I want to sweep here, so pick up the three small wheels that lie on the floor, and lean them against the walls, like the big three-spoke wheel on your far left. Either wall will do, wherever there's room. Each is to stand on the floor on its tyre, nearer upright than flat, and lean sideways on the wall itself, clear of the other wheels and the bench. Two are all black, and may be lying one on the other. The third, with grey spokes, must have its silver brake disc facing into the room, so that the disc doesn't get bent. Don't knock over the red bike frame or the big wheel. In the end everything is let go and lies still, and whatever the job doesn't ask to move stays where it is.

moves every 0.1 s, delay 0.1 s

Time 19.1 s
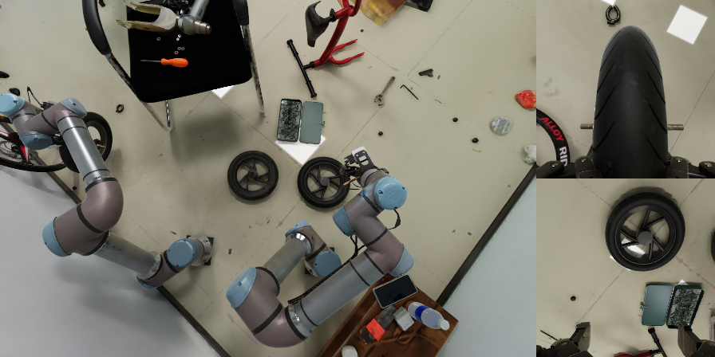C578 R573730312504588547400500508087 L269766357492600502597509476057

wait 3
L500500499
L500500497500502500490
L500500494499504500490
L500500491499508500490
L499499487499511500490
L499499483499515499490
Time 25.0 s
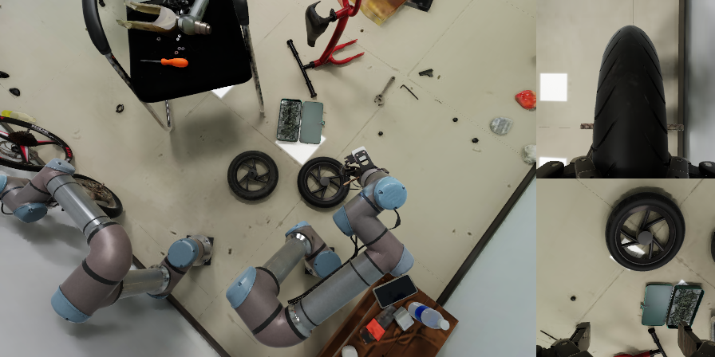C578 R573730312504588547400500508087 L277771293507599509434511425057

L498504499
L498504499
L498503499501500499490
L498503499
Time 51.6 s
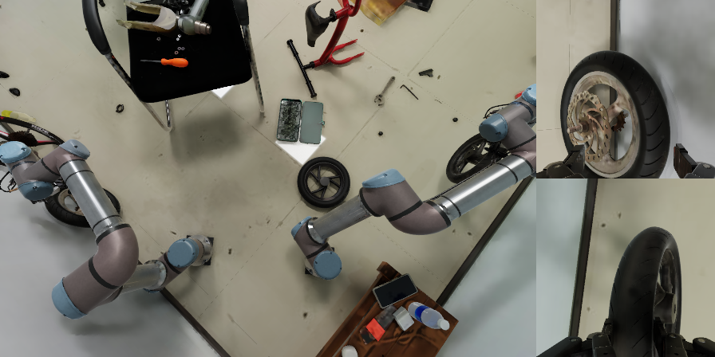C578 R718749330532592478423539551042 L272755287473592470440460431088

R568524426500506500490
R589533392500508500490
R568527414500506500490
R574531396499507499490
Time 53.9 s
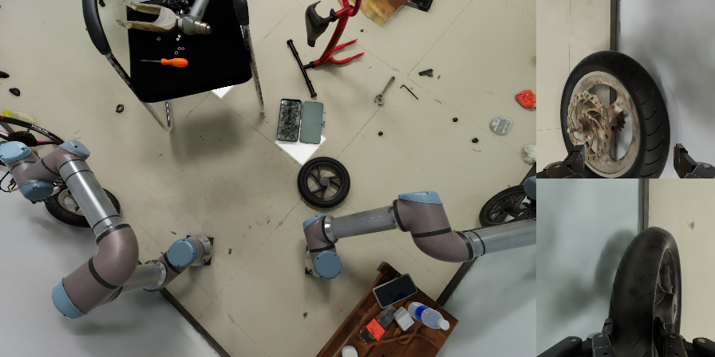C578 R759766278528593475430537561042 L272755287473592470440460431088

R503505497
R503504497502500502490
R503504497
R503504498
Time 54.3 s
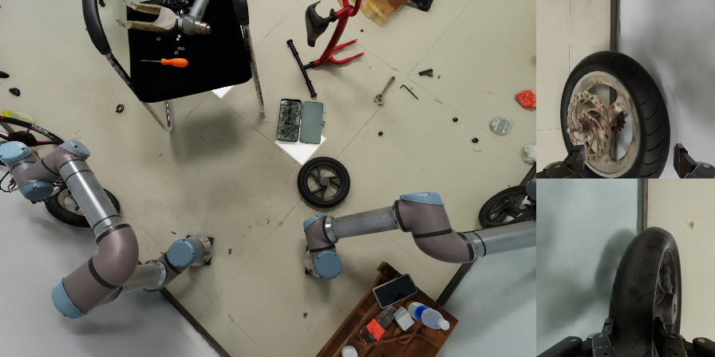C578 R760767277527594477429535561042 L272755287473592470440460431088

R503504498501500502490
R502504498
R502503498
R502503498501500502490
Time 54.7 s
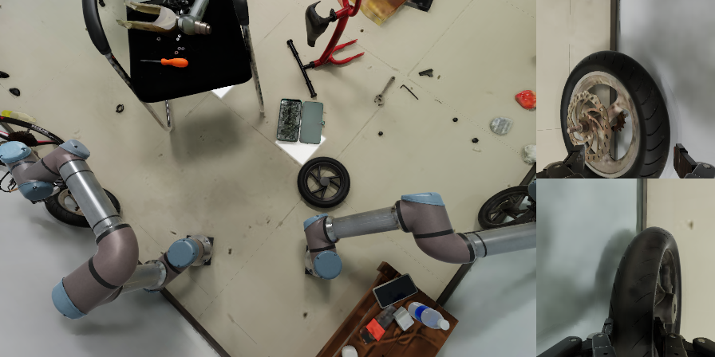C578 R761768277526594478429534561042 L272755287473592470440460431088

R502503498
R502503498
R502503498502500502490
R502503498
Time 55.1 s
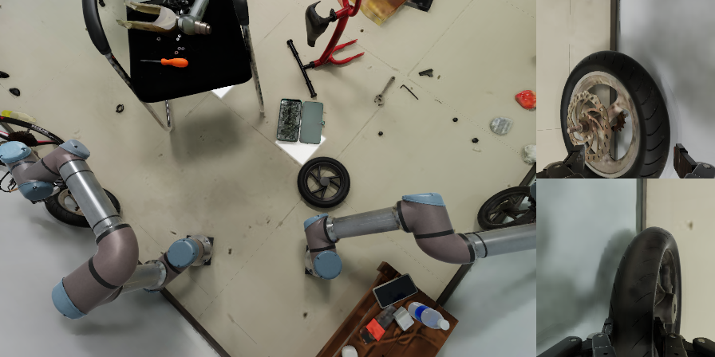C578 R761768276524595478428533562042 L272755287473592470440460431088

R503503498
R502503498
R502502499
R501502499
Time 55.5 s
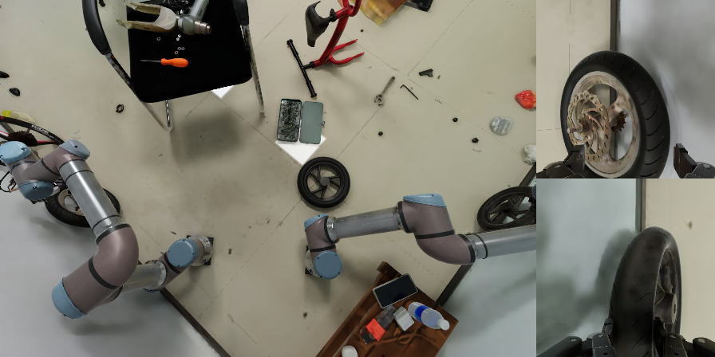C578 R762769276523595480428531562042 L272755287473592470440460431088

hold
hold
hold
R500501500500500500516
R500502500500500500516
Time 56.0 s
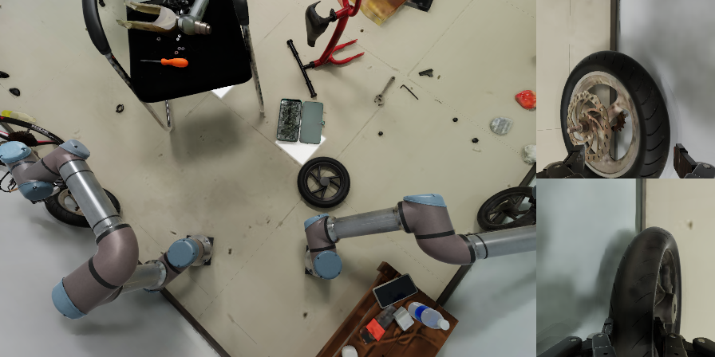C578 R762769275523595480428531562042 L272755287473592470440460431088

R498496502500500500516
R496491503500500500516
R493486505500500500511
R491481507
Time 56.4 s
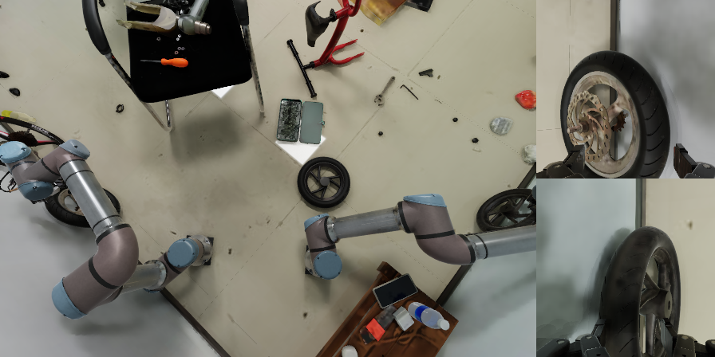C578 R762769275523595480428531562058 L272755287473592470440460431088

R491482507
R489482506
R487483506
R487485505
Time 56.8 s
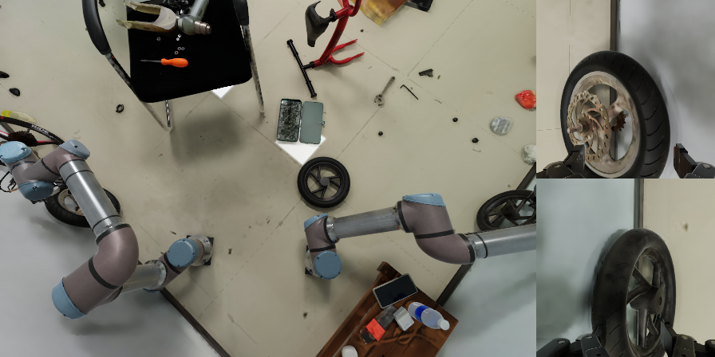C578 R760765277523595480428531562057 L272755287473592470440460431088

R485486505
R484486505
R485488505
R484487505
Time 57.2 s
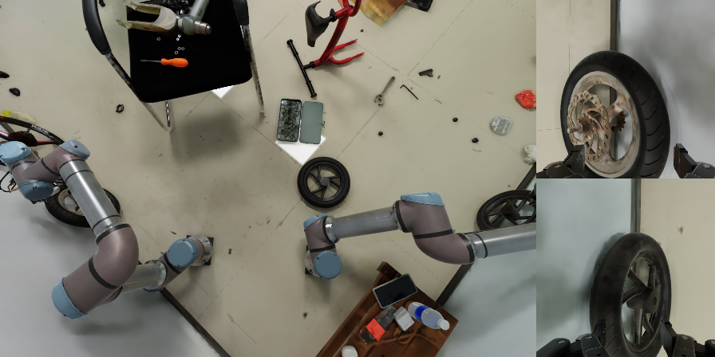C578 R757762278523595480428531562057 L272755287473592470440460431088

R483487505
R485488505
R489491504
R492494502
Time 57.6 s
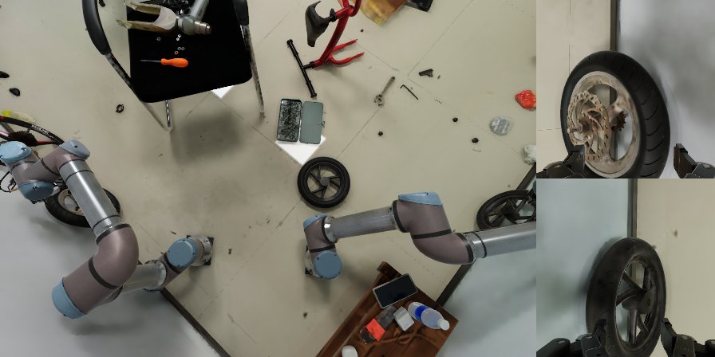C578 R753759279523595480428531562057 L272755287473592470440460431088

R495496501
R497498501
R498498501
R499498501
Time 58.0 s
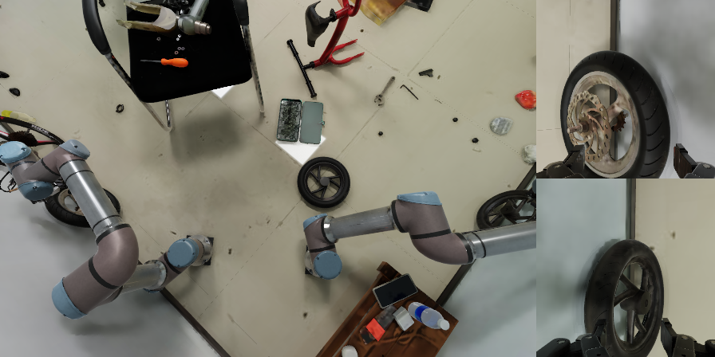C578 R752758279523595480428531562057 L272755287473592470440460431088

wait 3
R499499502500501501500
R498502508501502501500
R496505516501503502500
R493511527502505503500
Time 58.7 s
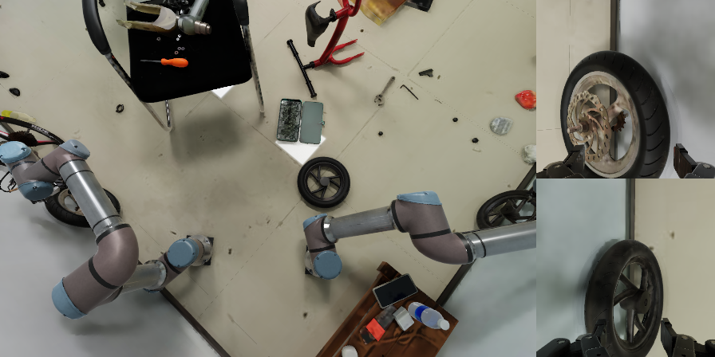C578 R752757280523595480428531563057 L272755287473592470440460431088

R489515539503508504500
R484519551503510505500
R478524561503513506500
R471528571503515507500
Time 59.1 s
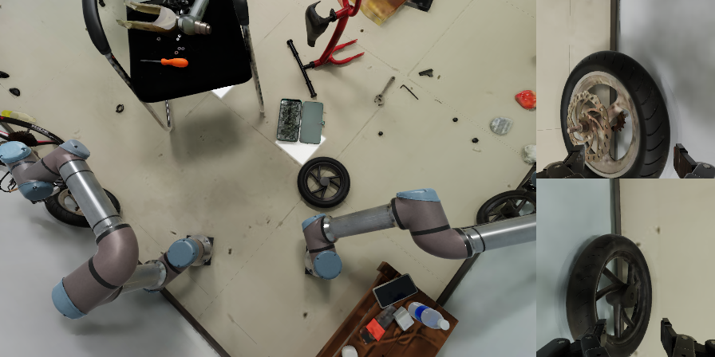C578 R749760288519596480431527567057 L272755287473592470440460431088

R463532579503517508500
R454535585502519509500
R444538590501521509500
R434541592499523510500
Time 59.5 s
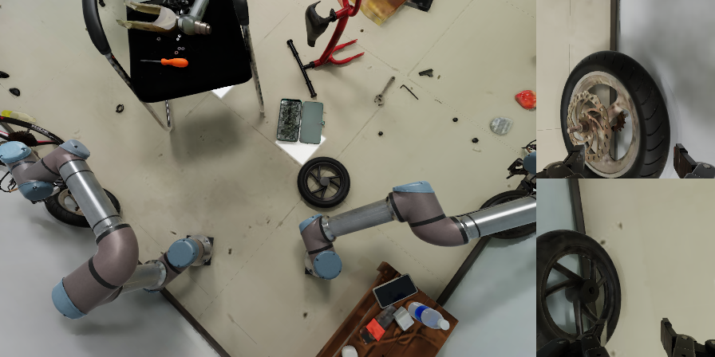C578 R741767306510598481440522577057 L272755287473592470440460431088

R423544593497524510500
R437535570497519508500
R429536569496520508500
R419538567494521508500
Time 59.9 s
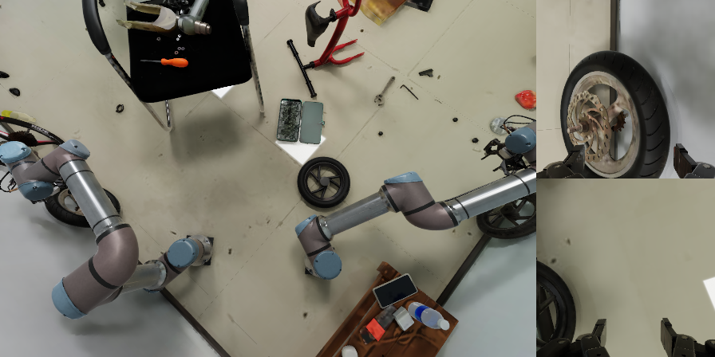C578 R725776327499598479453519586057 L272755287473592470440460431088

R404542570492523508500
R420535554493519506500
R410534552491520506500
R399536548489521505500
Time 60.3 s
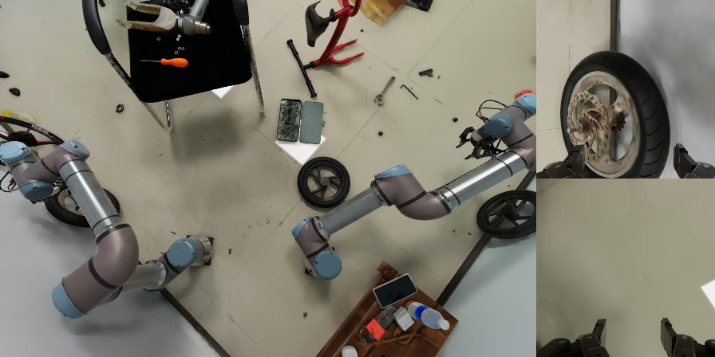C578 R705785343489596474468521592057 L272755287473592470440460431088

R384540546486523505500
R405532535488519504500
R396533530486520503500
R389534523484520502500
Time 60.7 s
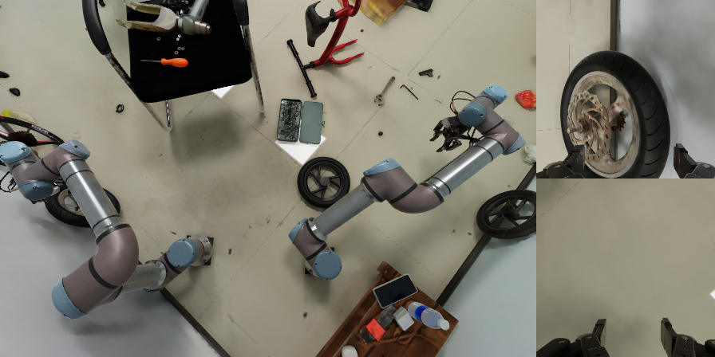C578 R681794353480593468483529594057 L272755287473592470440460431088

R376536518482521501500
R400528512485517500500
R395528505483517499500
R392528498482517498500
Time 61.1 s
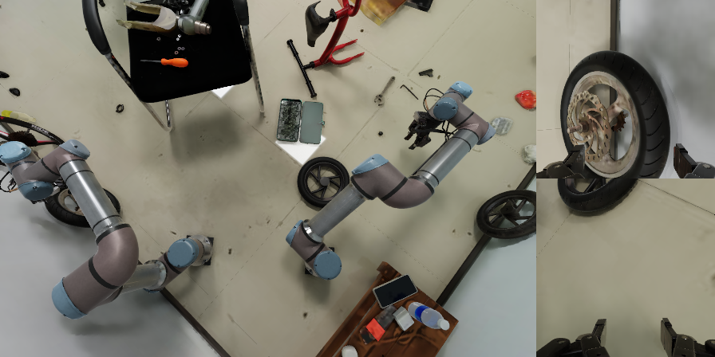C578 R655802358473587460498541591057 L272755287473592470440460431088

R384529492480518497500
R379529485479518496500
R380528479478517495500
R387526474479516494500
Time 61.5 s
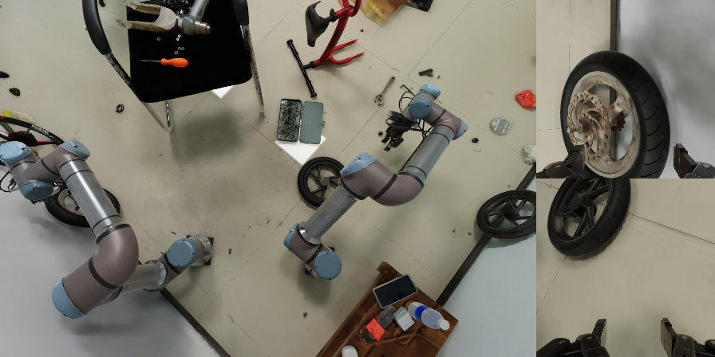C578 R629809357469581450511555583057 L272755287473592470440460431088

R396523470480514494500
R407520469482512493500
R419516469484510494500
R433513472486508494500
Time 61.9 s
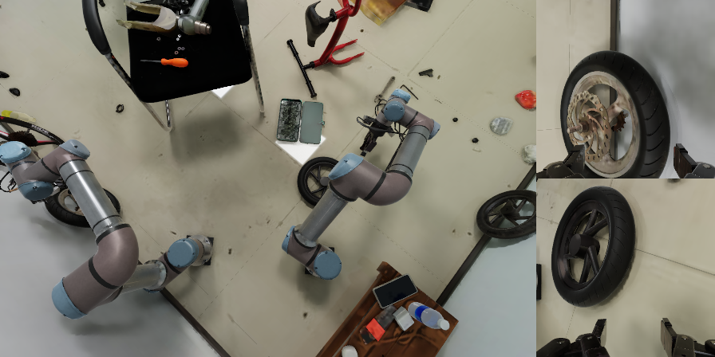C578 R603814350466574441524567570057 L272755287473592470440460431088

R447510476489507495500
R462507482492505496500
R476504488495503498500
R486502493497502499500
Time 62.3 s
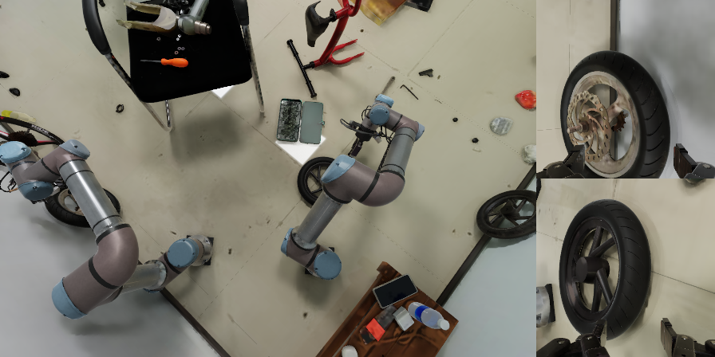C578 R590817345466569436531572562057 L272755287473592470440460431088

R492501496
R496501498
R497500498
R498500499
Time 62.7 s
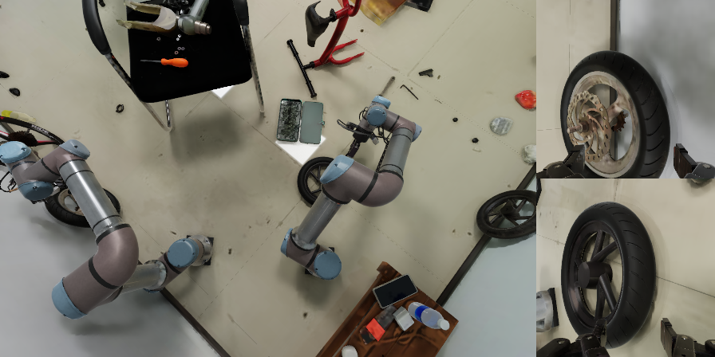C578 R588817344465568436532573560057 L272755287473592470440460431088

hold
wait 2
R494503499500500500514
R489507499500500500514
R489507499500500500514
